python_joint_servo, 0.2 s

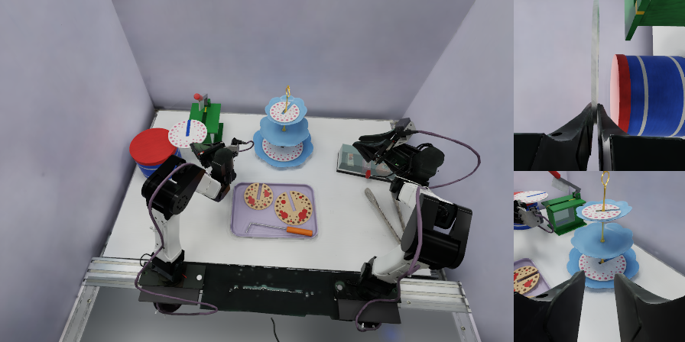R joints -18 89 44 65 -70 20, 387 -263 274, 60 79 12, 79 -61 0, 31. L joints -25 111 43 66 -61 88, 420 289 167, 81 58 -1, -1 -1 -100, 4. Camera -194 35 921, 56 3 -83, 6 -100 1
right.servo_j([-0.321, 1.549, 0.760, 1.141, -1.220, 0.341])
right.gripper.move(0.031)
left.servo_j([-0.444, 1.931, 0.745, 1.146, -1.060, 1.531])
left.gripper.move(0.004)

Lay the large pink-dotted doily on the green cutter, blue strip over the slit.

right.gripper.move(0.032)
left.servo_j([-0.485, 2.002, 0.826, 1.156, -1.055, 1.562])
left.gripper.move(0.001)
